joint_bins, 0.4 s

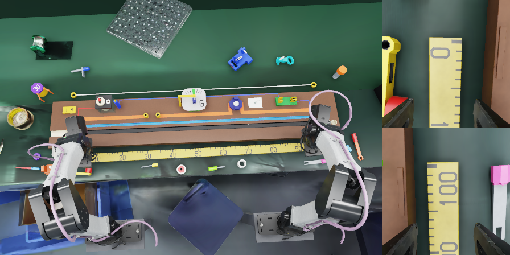R joints -17 99 56 -40 19 73, 279 -449 48, 0 -35 -94, -100 0 0, 48. L joints 13 99 55 -42 -19 -77, 278 432 48, 0 34 -94, 100 1 1, 48. Camera 81 24 1084, 27 -1 -96, -5 -100 0

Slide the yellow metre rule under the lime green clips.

128 129 127 130 128 128 134 128 129 128 129 128 128 134
